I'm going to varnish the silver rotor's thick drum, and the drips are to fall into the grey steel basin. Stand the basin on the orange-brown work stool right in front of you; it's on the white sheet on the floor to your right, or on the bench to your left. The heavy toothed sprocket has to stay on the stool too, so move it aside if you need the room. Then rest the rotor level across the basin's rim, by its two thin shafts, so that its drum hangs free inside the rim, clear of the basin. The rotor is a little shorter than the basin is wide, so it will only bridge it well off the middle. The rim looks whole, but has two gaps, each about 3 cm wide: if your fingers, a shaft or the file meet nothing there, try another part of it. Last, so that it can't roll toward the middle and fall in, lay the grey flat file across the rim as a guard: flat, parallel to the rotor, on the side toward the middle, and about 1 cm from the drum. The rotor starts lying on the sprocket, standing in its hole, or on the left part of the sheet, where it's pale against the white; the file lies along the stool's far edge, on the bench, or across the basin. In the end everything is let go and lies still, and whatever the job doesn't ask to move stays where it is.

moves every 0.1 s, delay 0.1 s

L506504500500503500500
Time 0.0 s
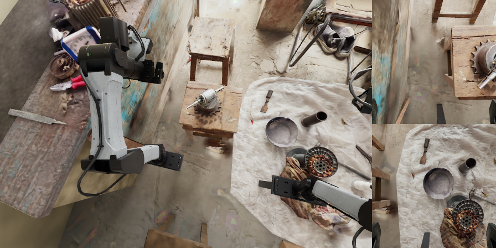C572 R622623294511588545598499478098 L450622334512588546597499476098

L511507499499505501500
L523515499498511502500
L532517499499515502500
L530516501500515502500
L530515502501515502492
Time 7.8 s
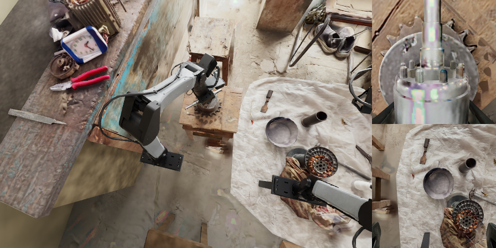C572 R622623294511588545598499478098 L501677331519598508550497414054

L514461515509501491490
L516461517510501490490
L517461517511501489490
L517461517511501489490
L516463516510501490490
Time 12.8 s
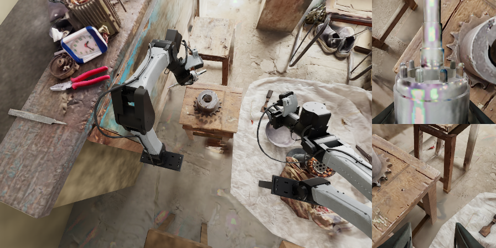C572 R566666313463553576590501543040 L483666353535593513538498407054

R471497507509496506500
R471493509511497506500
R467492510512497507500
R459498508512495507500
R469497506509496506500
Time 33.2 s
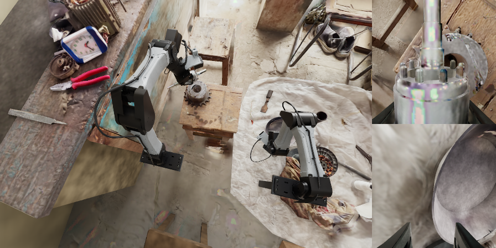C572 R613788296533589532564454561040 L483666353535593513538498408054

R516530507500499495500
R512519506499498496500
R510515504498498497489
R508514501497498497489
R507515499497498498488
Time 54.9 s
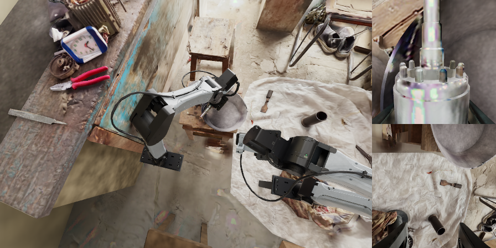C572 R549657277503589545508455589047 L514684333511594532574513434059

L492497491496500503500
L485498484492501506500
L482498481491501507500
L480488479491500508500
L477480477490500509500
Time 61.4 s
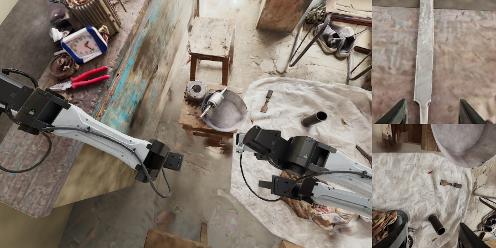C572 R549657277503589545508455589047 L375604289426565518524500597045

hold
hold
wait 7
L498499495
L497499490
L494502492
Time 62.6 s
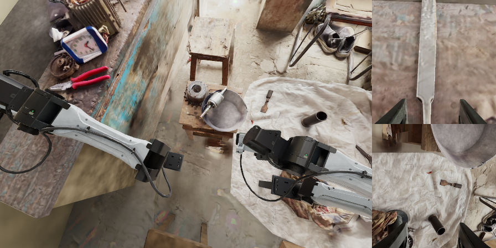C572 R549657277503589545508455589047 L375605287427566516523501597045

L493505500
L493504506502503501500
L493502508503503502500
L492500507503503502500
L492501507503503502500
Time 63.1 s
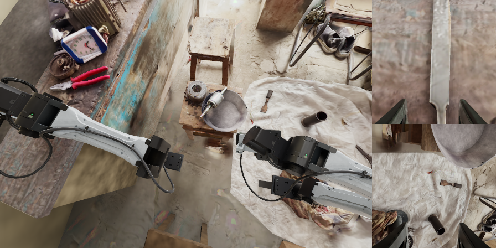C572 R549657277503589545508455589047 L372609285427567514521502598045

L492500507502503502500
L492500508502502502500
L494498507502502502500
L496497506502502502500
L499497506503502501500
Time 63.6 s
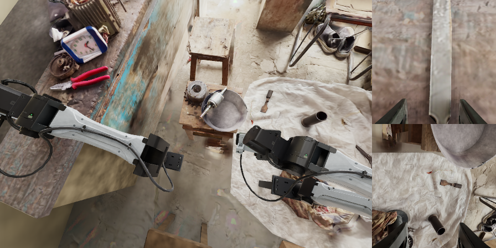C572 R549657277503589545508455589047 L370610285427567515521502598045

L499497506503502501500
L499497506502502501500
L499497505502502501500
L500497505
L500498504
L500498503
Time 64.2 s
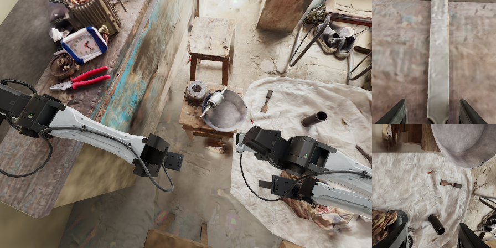C572 R549657277503589545508455589047 L369610286427566516522501598045

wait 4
L500500500
L499501500
L497503500
L495507501
L494510501
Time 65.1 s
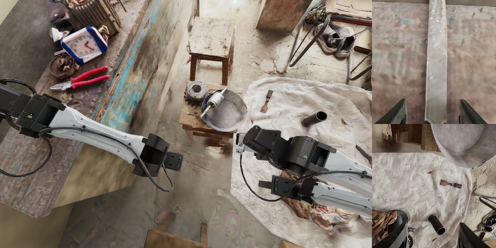C572 R549657277503589545508455589047 L369609286426565517523501597045

L493512502
L494510502
L495507501
L497506500
L499506500
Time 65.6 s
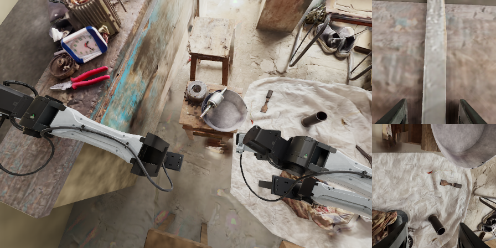C572 R549657277503589545508455589047 L367612287426565517523500597045

L500506499500500499460
L500506499499500499460
L501506499499500498475
L501506498499500498480
L501506498499500498480
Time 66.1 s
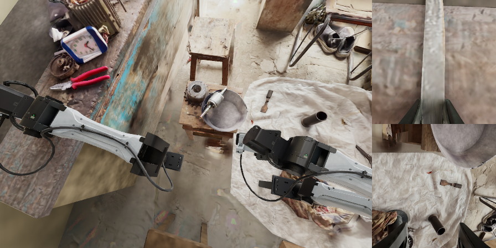C572 R549657277503589545508455589047 L366612288425564518523500597020

L501506498499500498480
L501501499
L501497499
L501485499
L502473499
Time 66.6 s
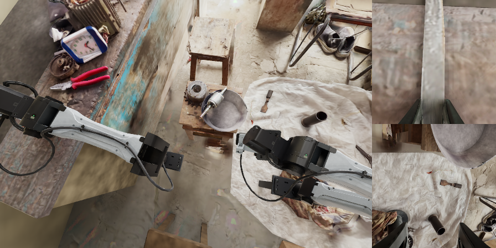C572 R549657277503589545508455589047 L366612288426564518524500597020

L503468499
L504466498
L505471498501500504490
L504477498502500505490
L502482499502500505490
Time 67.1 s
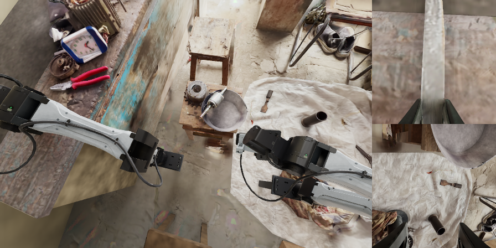C572 R549657277503589545508455589047 L366606288430569517524501597020

L501481500502500506490
L499480500502500507490
L498479501503500507490
L498480501503500507490
L498484501502500506490
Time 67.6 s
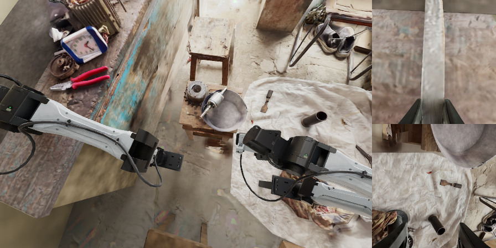C572 R549657277503589545508455589047 L367605287430569517524501597020

L498491500501500504490
L499494500501500503490
L499495500
L500495500
L500497500
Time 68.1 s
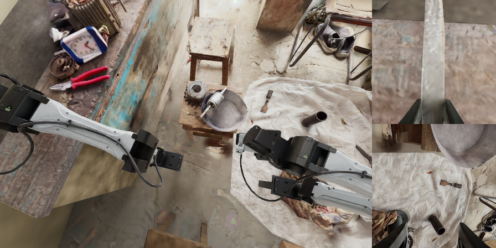C572 R549657277503589545508455589047 L367603288428567517524500597020

hold
hold
hold
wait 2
L505498505502500503490
L510494510503501507490
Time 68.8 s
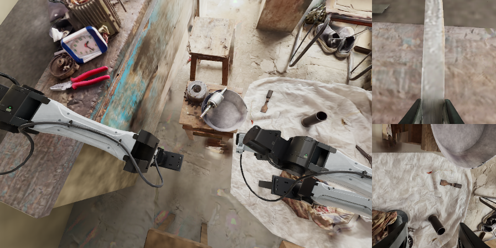C572 R549657277503589545508455589047 L367602288426565518524500597020

L519489517504501507490
L525486523505501506490
L524485524505500504490
L524486522505499502490
L525485519505497501490
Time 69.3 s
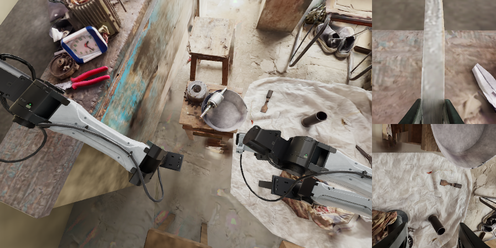C572 R549657277503589545508455589047 L376596298423557528532497595020

L528486517505497500490
L520493508503495499490
L520497507502496498490
L524499508501497497490
L530496513502500497490
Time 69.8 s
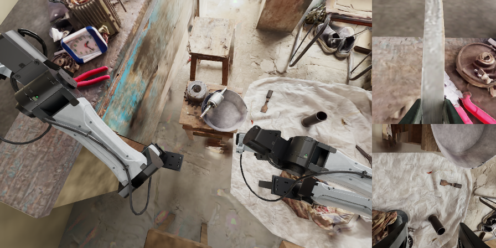C572 R549657277503589545508455589047 L387588307423551537537490592020

L521499508500499497490
L520502505500498496490
L523504506499500496490
L532502511499504496490
L522503506498501497490
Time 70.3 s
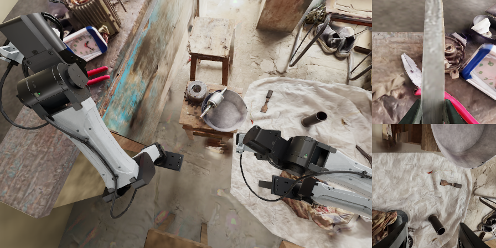C572 R549657277503589545508455589047 L400583314428549549547482587020

L522504503498501497490
L525506503497502497490
L534505507498506497490
L523506504497503498490
L521508503497503498490
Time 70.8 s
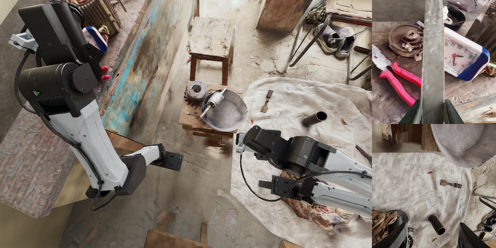C572 R549657277503589545508455589047 L415580320439548563559474577020

L524508503497504498490
L534506507498508498490
L523506505497504499490
L521510504496504500490
L524513504496505500490
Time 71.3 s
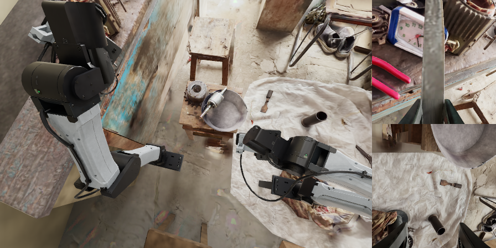C572 R549657277503589545508455589047 L429579323452548573568467566020

L530514504496508501490
L532520504494510502490
L531524503492510505490
L527524502492509506490
L527525501493509507490
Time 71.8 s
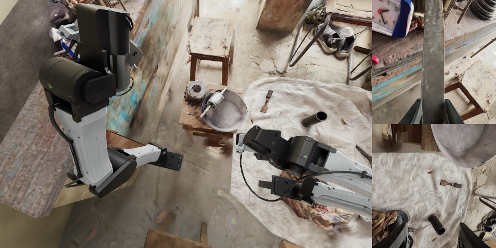C572 R549657277503589545508455589047 L444583325469551580579466552020

L526529501493510508490
L525529501494510508490
L523531500495510508490
L524533499496511508490
L525537498496513509490
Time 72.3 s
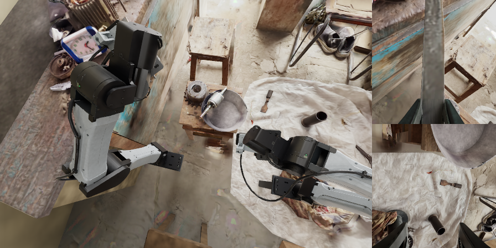C572 R549657277503589545508455589047 L457593325482555581588473538020

L525538498497514510490
L526539498497514509490
L527540498497515509490
L520529499498511507490
L520530499498511507490
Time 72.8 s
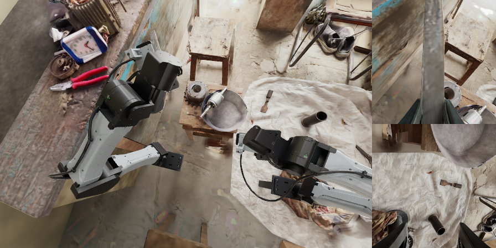C572 R549657277503589545508455589047 L467607323494558582596480521020

L521532498498512508490
L525540496497515509490
L519533497497511508490
L520532498498512508490
L522532497498513508490
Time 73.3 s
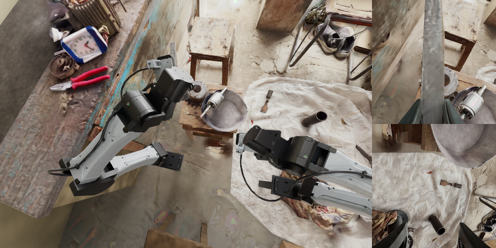C572 R549657277503589545508455589047 L475619322505559580599485505020

L525539495498515509490
L519532496498512508490
L520532496498512507490
L521533496499513507490
L525539495498515507490
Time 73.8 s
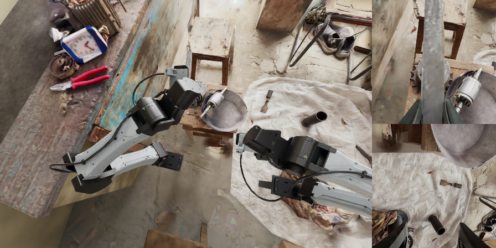C572 R549657277503589545508455589047 L484630320515562577599491489020

L519533496498512507490
L520532496498512507490
L523534496499514507490
L527542494498516508490
L521537495498513508490
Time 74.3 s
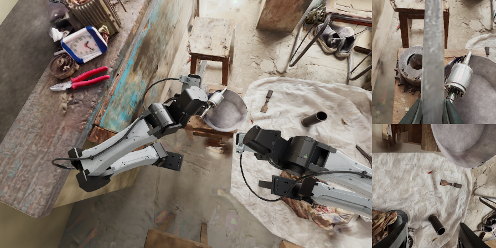C572 R549657277503589545508455589047 L492642319525564573596495472020

L522535495498513506490
L524535495499514505490
L527541494499516505490
L521535494498513505490
L522533494499513504490
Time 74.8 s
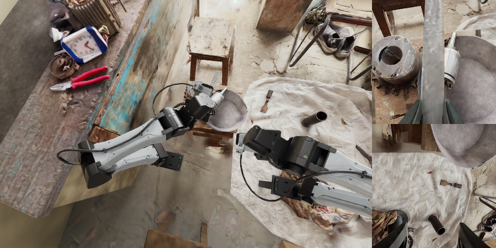C572 R549657277503589545508455589047 L501655317533567566590499456020

L522529495500513502490
L522532494500513502490
L518532494499512503490
L516526494500510502490
L511517496500507501490
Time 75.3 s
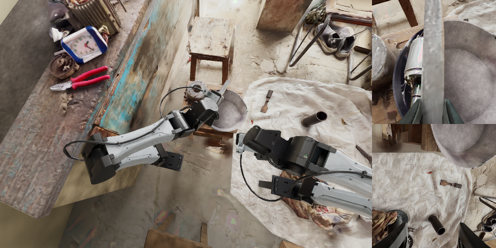C572 R549657277503589545508455589047 L508665315541568560583500444020

L509516496500506501490
L507516496500505502490
L506519496499505503490
L504520495499505504490
L504520495499505504490
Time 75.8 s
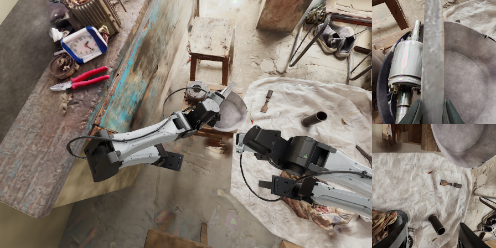C572 R549657277503589545508455589047 L512667315547567558579499438020

L504519495499505503490
L504519495498504503490
L502517495498503503490
L500514495498502503490
L498513495499502504490
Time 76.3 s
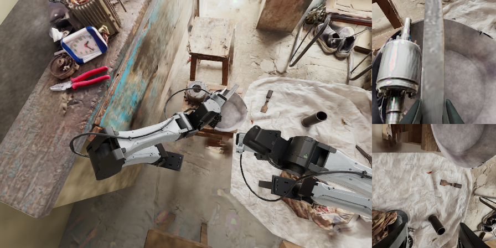C572 R549657277503589545508455589047 L514670315549566556576499435020

L497513495499501504490
L497513495499501504490
L496514496498501504490
L496512497498500504490
L497508499
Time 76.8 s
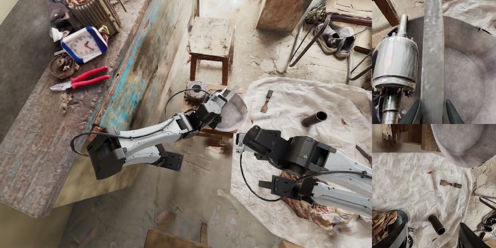C572 R549657277503589545508455589047 L514672314549567555575500434020

L498504499
L498502499
L498502499
L498502499
L498502499
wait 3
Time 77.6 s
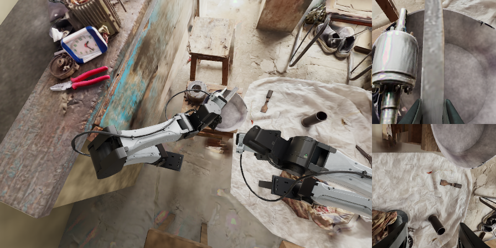C572 R549657277503589545508455589047 L514673314548569555575500434020

hold
hold
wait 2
L501503501501500499490
L502508502
L504512502502499498490
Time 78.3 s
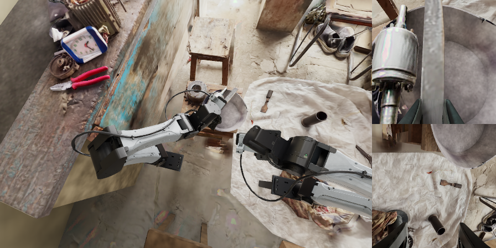C572 R549657277503589545508455589047 L513674313547570554575501434020

L506510504503499497490
L508505505503499495490
L508501506503499495490
L508499506503499495490
L507500506503499495490
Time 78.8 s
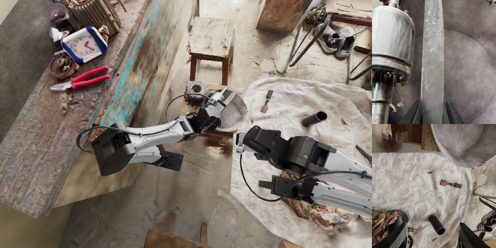C572 R549657277503589545508455589047 L513680313546570554575502434020

L505501505503499496490
L503503503502499496490
L502501503502499497490
L502500502
L502499502
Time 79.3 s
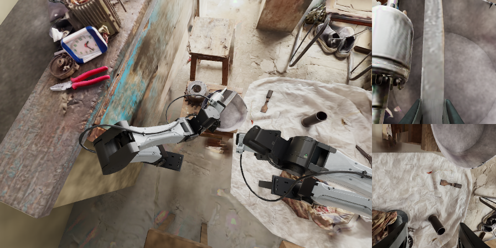C572 R549657277503589545508455589047 L513682313548568555575501434020

L502499503
L502499503
L502499503
L502499502
L501499502
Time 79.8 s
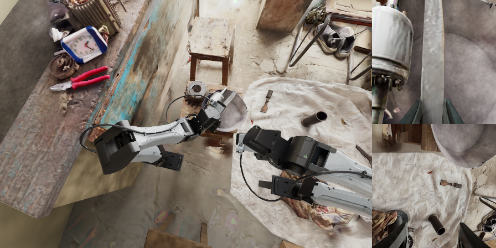C572 R549657277503589545508455589047 L514682313548568556575501434020

L501498501
hold
hold
L501499501500500500514
L501499501500500500510
L501499500500500500509
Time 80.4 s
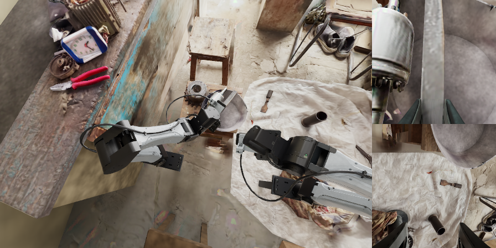C572 R549657277503589545508455589047 L514681314549566557576500435026

L499502499
L498504498
L498504498
L498503498
L498503498
L498493498
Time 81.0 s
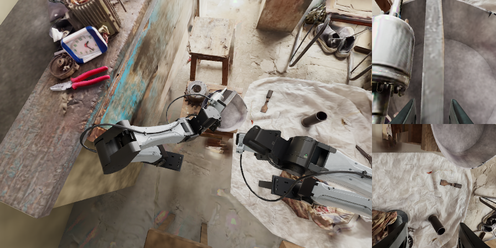C572 R549657277503589545508455589047 L514681314549566557576500435030

L499483499
L496471499
L492464499
L478469499499501500507
L465478498498501502507
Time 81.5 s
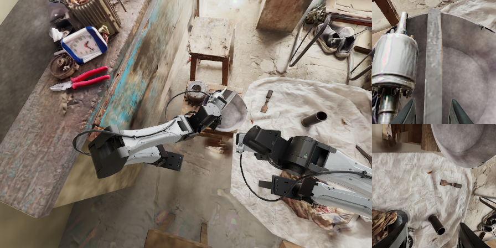C572 R549657277503589545508455589047 L514672314550565558576500435031

L467491497498501503505
L468498495498503504509
L469505493497504505509
L467507494497504505505
L472506493497505504500
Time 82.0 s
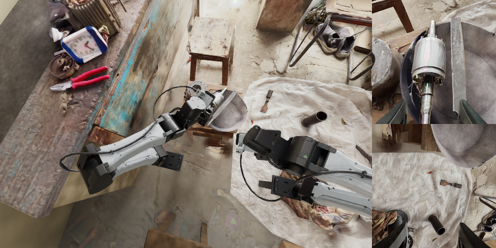C572 R549657277503589545508455589047 L502664316549564560578499438045

L478508492497505504500
L486510492497505504500
L489510491497505503505
L490509493498505502505
L489507494498504502500
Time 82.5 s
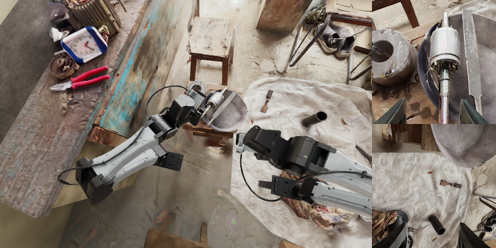C572 R549657277503589545508455589047 L494663316548565559578500437048

L490506494498504501500
L491506494498504501500
L491505495499504501500
L493506494499504501500
L496507494499504501500
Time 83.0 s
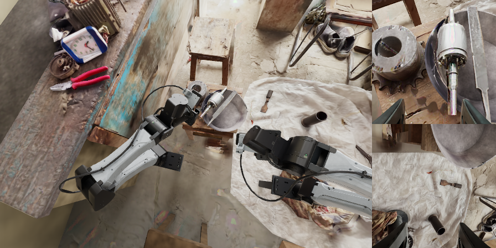C572 R549657277503589545508455589047 L490662316548565559578500437050

L499508494498503501500
L500508495498503501500
L500508495498503501500
L500507495499503501500
L499506496
